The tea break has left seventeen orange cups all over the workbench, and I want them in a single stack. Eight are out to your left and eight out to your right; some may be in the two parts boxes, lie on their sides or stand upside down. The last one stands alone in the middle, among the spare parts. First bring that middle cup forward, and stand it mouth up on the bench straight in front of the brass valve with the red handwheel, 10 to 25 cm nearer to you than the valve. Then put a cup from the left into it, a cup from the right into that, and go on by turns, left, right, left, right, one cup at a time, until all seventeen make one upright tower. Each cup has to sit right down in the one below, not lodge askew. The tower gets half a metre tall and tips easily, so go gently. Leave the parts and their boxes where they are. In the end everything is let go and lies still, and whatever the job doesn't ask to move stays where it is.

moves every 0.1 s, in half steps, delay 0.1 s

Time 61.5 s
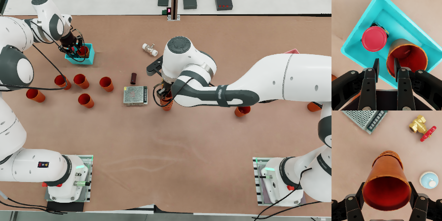C572 R501713341490600501573507568068e607606287 L368744418500600499580500560027e377618316

R492516502 L500532508
R490518504498500498490 L500528506
R488520506494500494490 L500524506
R486522508494500492490 L500520506
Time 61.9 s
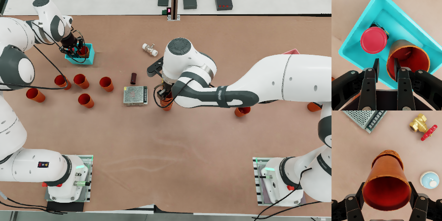C572 R502714341491600500573506568068e607606287 L368746418500600499580500560027e377618316

R482526510492500488490 L500518504
R476528514490500486490 L500518504
R472526513490500488490 L500516502
R468528513490502488490 L500512500
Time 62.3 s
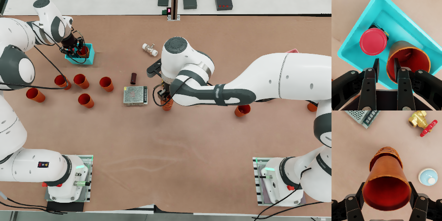C572 R503716341497600497573505568068e604609290 L367748419500600501580500560027e377619317

R468530511490502486490 L502506498
R472528509490502486490
R470530511490500486490 L502496498
R470530511490500486490 L502496498
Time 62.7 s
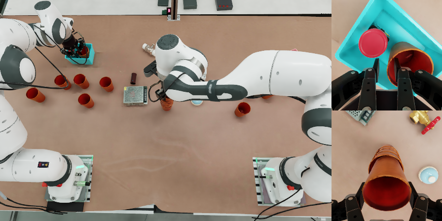C572 R502718342502600493573504568068e601612293 L367749419500600501580500560027e377619317

R472530511492502486490 L502496498
R472530511494502488490 L502496498
R474530513494502490490 L502496498
R476528512496500490490 L500496498
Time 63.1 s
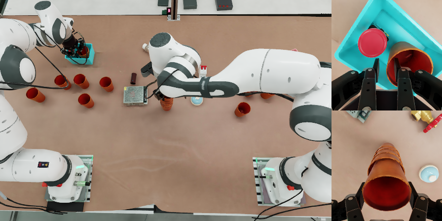C572 R500720342507599489573502568068e597617296 L368749419500600501580500560027e377619317

R476528514496500490490 L500496498
R478530512498500492490 L500496498
R478532510498502494490 L500496498
R482532508 L500496498
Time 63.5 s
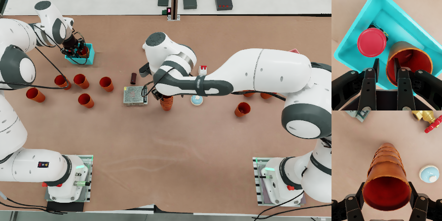C572 R500722343509599488573502568068e595620297 L368749419500600501580500560027e377619317

R484532508 L500496498
R484534508 L500496498
R484532508
R482534508
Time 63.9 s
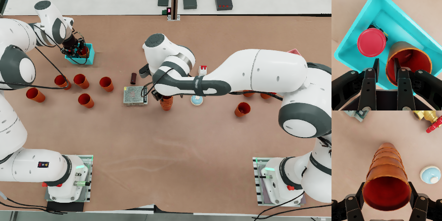C572 R500724343510599487573502568068e594621298 L368748419500600501580499559027e377619317

R482536510
R482540510
R482544510
R482550510
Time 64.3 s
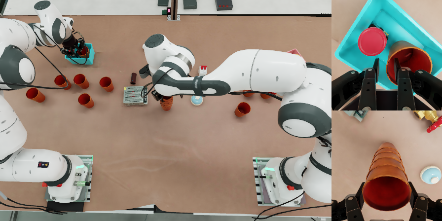C572 R500724343510599487573501568068e594621298 L368748418500600501580499560027e377619317

R500500500500500500490
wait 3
R500500500500500500521 L500500500500500500472
R500500500500500500521 L500500500500500500472
R500500500500500500521 L500500500500500500474
R500500498500500500515 L500500500500500500489
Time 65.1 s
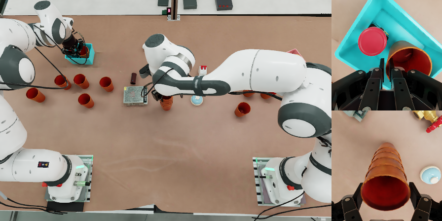C572 R500724343510599487574501568087e594621298 L368748419500600501580499560006e377619317

R498502496 L498504498500500500494
R498504494 L496508496498500500495
R498504494 L496510496498500500495
R498504496 L496510496498500500495
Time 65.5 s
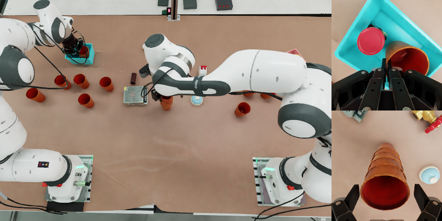C572 R500724343511599488573501568088e593621298 L368747419501600502580498559004e377618316

R500504496 L496510496
L496510496
L498508496
L498508496
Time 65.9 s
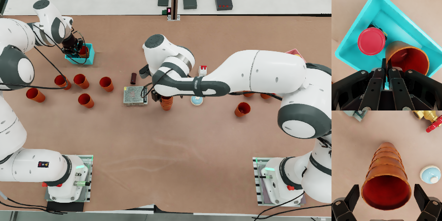C572 R500724342511599487574501568088e593621297 L368747419501600502580498559004e377618316

R498494502 L498502496
R498488502 L498496496
R496462504 L500470496
R494436508 L502442496
R520408518500504500500 L506394498
R547390529500508500500 L508348502
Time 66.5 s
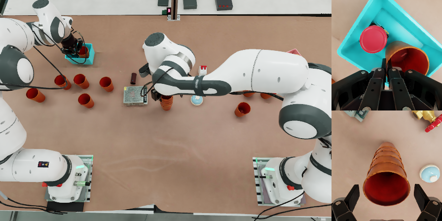C572 R500719343510599487574501567088e595619297 L368744418501600500580499560004e377616314

R599416546502518500460 L520310500502504502495
R643448557502524500460 L528290499504508502496
R679488557502530498460 L562302479508524502495
R693514554504532500460 L591326462510538502495
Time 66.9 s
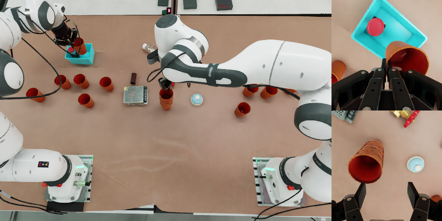C572 R515708352509599487581500559054e604612294 L372718416503600501582497557004e378608304

R693526550506532502474 L625374438512548500496
R689526544508530502480 L644414417512552500496
R685522542508530502495 L654448401514552500496
R679518541508530502500 L658466397514552500496
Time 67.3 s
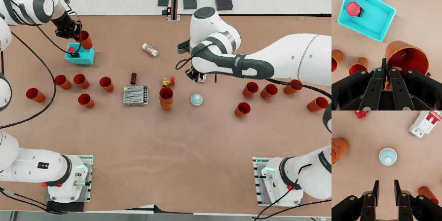C572 R544713362507599488590499544028e617603290 L393703407507600504594492534004e380600290

R675516543508530502500 L658472399516552498496
R671516545508530504500 L658470401518552496496
R669518549508530504500 L660466405518552494496
R669518551508528504500 L660464407518552492496
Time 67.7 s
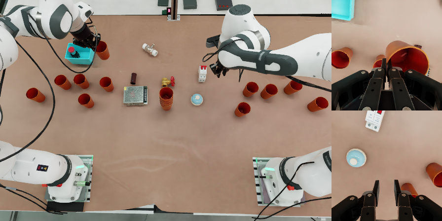C572 R572717370505599489596498527028e626599285 L417702391509599507599490506004e384595277

R667516551508528502500 L662462407518552492496
R665516553508528502500 L662462409518552492496
R663514555508530502500 L664462409518552492496
R663514557510528502500 L664462409516552490496
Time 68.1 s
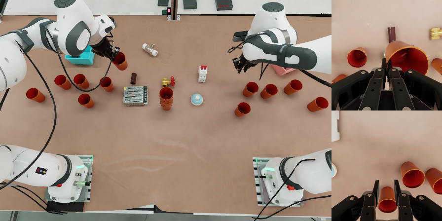C572 R600720378503600491599498511028e633597284 L442699376515598509597488478004e385594268

R663516559510528502500 L662460413516550490496
R663516561510528502500 L660460415516548490496
R661518563508528502500 L650462423514546490496
R661520567508528500500 L643464429514544490496
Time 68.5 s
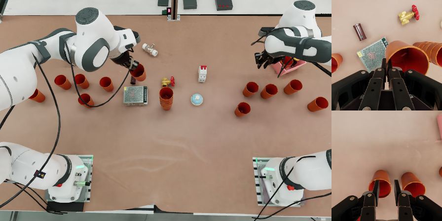C572 R630723386501600495600499491028e638598286 L468697360521597510585487450004e387593263

R657526573506528500500 L627470438512536490496
R655530579506528500500 L617474448510530490496
R642532583504524500500 L603484460508518492496
R634534585504522498500 L593492468504510494496
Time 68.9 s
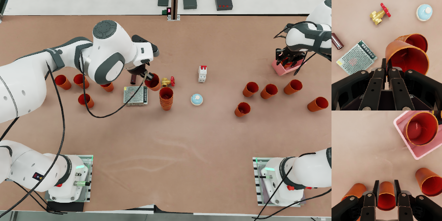C572 R652725391499600498597500477028e642599290 L481696351524597510577488437004e389593262

R616538580504518498500 L578504481502504494496
R603540576504514498500 L568512491
R585542568502506498500 L554514503502496496496
R571542561 L544514509502494496496
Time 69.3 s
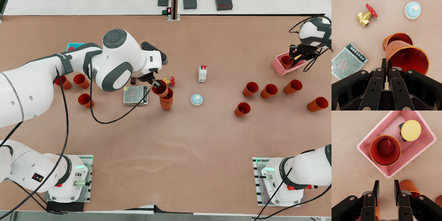C572 R671730398499600500594500467028e645603298 L488700346525596509574487434004e390594263

R553544555 L534506513502494496496
R539546549 L530498515504494496496
R521544542 L526492512504494498496
R511542536 L526492510504494498496
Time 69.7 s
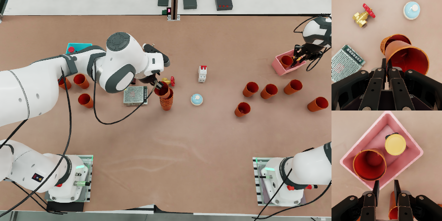C572 R677735401500600499594500466028e647607303 L489701347526596509574486434004e391594265

R503532534 L526492510504494498496
R501524532 L526492510504494498496
R501516530 L526492510504494498496
R499510530 L522492510
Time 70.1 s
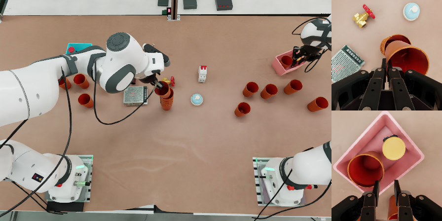C572 R677738401500600499594500466028e647608305 L490701347526596510575486435004e391594265

R499510530 L518494510
R499510530 L512492510
R499510528 L504492510
R500510526 L500492508
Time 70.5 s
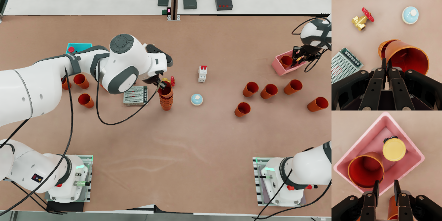C572 R677738403500600500595500467028e647609307 L492701348527596512576486436004e392594266

R500510520 L496496504
R502506512 L494498498
R502502504 L496500496
L496500494
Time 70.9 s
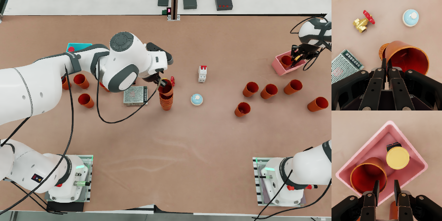C572 R677740406500600500595500468028e647610308 L492700349527596512576486436004e392594267

R500494494 L496500494
R498494494 L496500496
R496494494 L496498498
R496494494 L496498498
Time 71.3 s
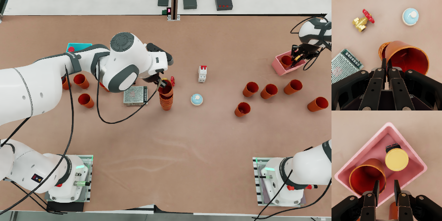C572 R678740406500600500595500468028e647611309 L492701348527596511576486436004e392594267

R496494494 L496498500
R496494494 L498498500
R498494494 L498498500
R498494494
R498494494
R498496494
R498498492
R496500492
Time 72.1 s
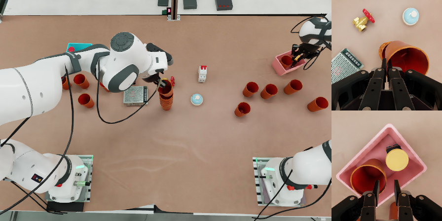C572 R677739406500600500595500468028e647610308 L492701348526596511576486436004e392594267

R498502492
R498502494
hold
hold
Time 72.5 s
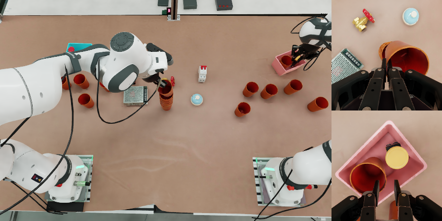C572 R677739405500600500595500468028e647610308 L492701348527596511576487436004e392594266

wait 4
R500504504 L498504498500502498496
R502510506502500500500 L500506498500502496496
R502514508 L500508498
R502520508 L500512498
R504524508 L500514498
R504526510 L500514500
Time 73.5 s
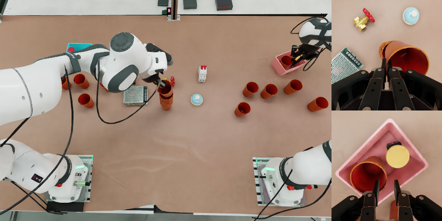C572 R677740404500600499595500468028e647610308 L492701348526596511576487436004e392594266

R506530512 L502516500500502494496
R508534514 L502516500500502494496
R508534514 L502516500500502494496
R510536516 L504516498500502494496
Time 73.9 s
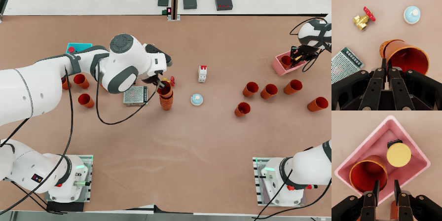C572 R676741404499600499595500468028e647610308 L491703348526596511576487437004e392594266

R510538516 L504516498500502494496
R510536516 L504516498500502494496
R510538516 L504516498498502494496
R510540516 L506518498498502494496
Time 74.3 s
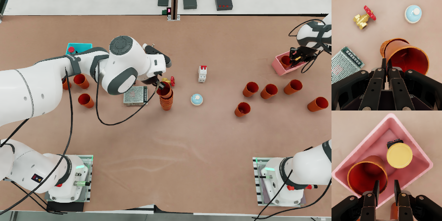C572 R676743404499600499595500468028e647611309 L490704347526596511576487437004e392594266

R510536516 L506516498498502494496
R510532516 L510520502496502498496
R510526514 L514522504494502502496
R510522514 L514524504492502504496
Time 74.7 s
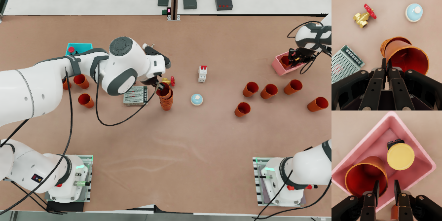C572 R676746404500600500595500468028e647612310 L490705347525596511576487437004e393594267

R510520512 L518528508490502508496
R508514508 L522528512488502510496
R504506506 L526526514488500508496
R500500506 L528526517488500510496
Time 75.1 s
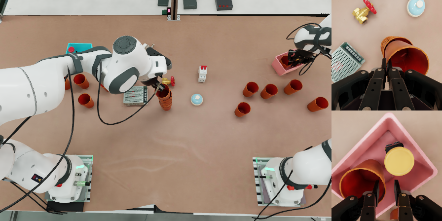C572 R677749404500600501595500468028e648613312 L490707346520598507576488436004e394595270

R498496506498500500500 L526528518488498510496
R498494504 L526526516488498510496
L526528516488498510496
L528528517488498512496
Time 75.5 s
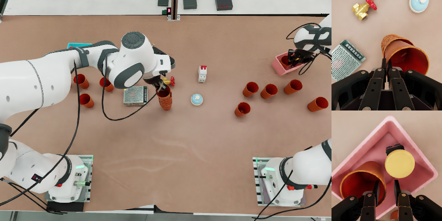C572 R677748405500600501595500468028e648613312 L490709347515599503577490436004e396596274

R500498496 L526526514488498510496
R500498494 L530526515490498508496
R500498496 L530526513492498506496
L528528513492498506496
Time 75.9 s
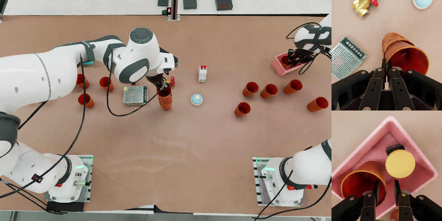C572 R677748405500600500595500468028e648614312 L491711349510599499577491437004e399598279

L528528511492500506496
L526530510494500504496
L524532508
L520532506
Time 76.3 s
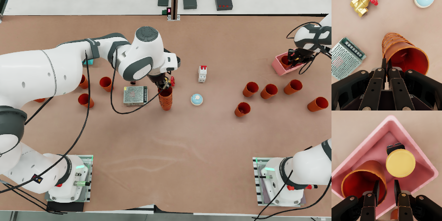C572 R677748405500600500595500468028e648614312 L492713349508600497577492437004e400600282

L516534506
L516536506
L514536508
L514542508
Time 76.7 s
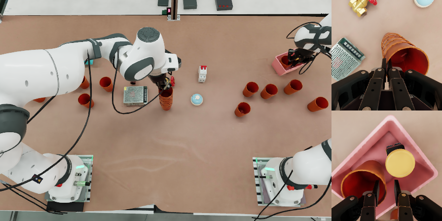C572 R677748405500600500595500468028e648614312 L493714349508600496577491437004e401600283

L514546508
L500500500500500500496
L500500500
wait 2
R500500500500500500472 L500500500500500500524
R500500500500500500472 L500500500500500500524
R500500500500500500473 L500500500500500500523
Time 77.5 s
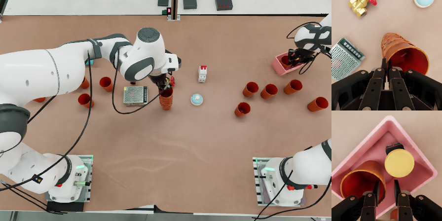C572 R677748405500600500595500468010e648614312 L493714349508600496577491437016e401600283

R500500500500500500490 L500502500500500500512
R500502498500500500494 L502502498
R500504496500500500494
R502504496500500500494
R502504496
R502504496
R502504496
R502504496
R500498496 L500496500
R500492496 L500490500
R498466496 L498464502
R498440494 L498438502
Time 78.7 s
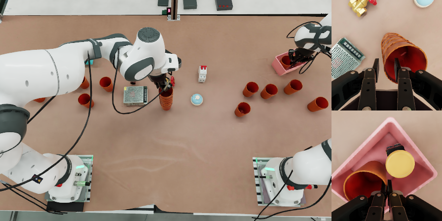C572 R677747405500600500595500468005e648613311 L492713349508600496577492437028e400599281

R494392494 L488394504
R490350492 L478360506500496498500
R478312490502496500495 L424390503500488498540
R466290487504494502495 L378432498498480498540
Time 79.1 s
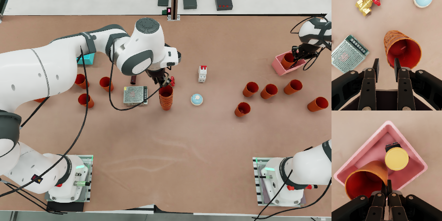C572 R677734405500600499595500468005e647609306 L489698350505600499578495438029e397597276

R431298473506486504495 L340496491496472498540
R403316462508478504495 L320546485496470498540
R365362447508470504495 L318574479496470496535
R337402435508466504495 L324582479498472496523
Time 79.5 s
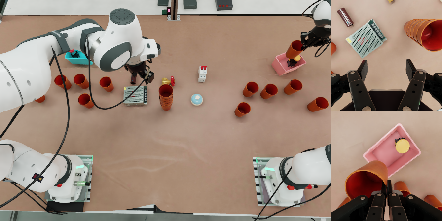C572 R663705403497600502597503478005e645600291 L461701351502600498588498452083e389594265

R321440423508464506495 L328580479500472494511
R318460416508462506495 L330576481502472494500
R322466415510464506495 L332574483502472494500
R326466419512464506495 L332572485504470494500
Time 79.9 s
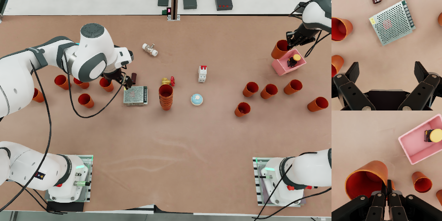C572 R639701395494600501600506494005e642596280 L437712349500600498594499465088e384593258

R325464425514466506495 L336570487504472494500
R323462427516466508495 L338568489504472496500
R321462429516466510495 L350562491506476498500
R319462429516468510495 L360560495506478500500
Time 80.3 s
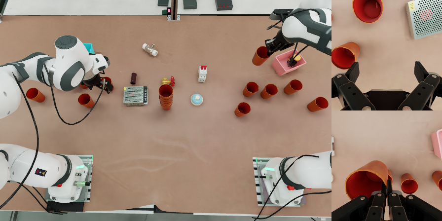C572 R609698384492600504599507515005e639594271 L410725348501600498598499483088e381593254

R321462429514468512495 L376554498506482500500
R321462431514468512495 L390552500506486500500
R321462433514468512495 L410552502506494500500
R323462435514468512495 L424554505
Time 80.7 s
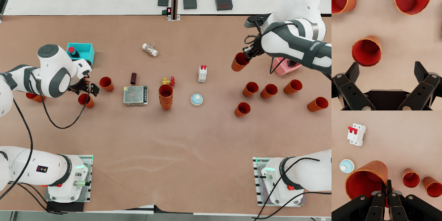C572 R585695376488599506595509530005e637593267 L396732347500600499600499491088e380592255

R323462435512468512495 L444554505
R321462435512468512495 L458554507
R319458439512468512495 L472550509
R315458444512468514495 L480544510
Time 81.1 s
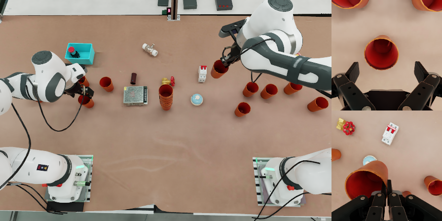C572 R556692364484598509587510549005e634593265 L390739346500600500600500492088e379593260

R315462450510468514495 L486534510
R315468454508468514495 L486526510
R325476463506472512495 L486516510
R333478467504474510495 L486510512
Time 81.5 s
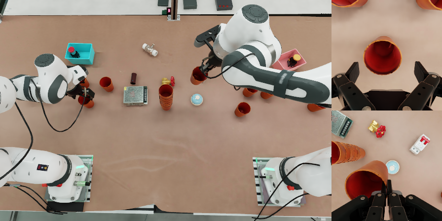C572 R534688355479597509578511561005e630594267 L390742346500600499600500492088e380593263

R350484475504478508495 L486506512
R366488481506480508495 L486506512
R386496488504488506495 L486506512
R400500490504494506495 L488506508
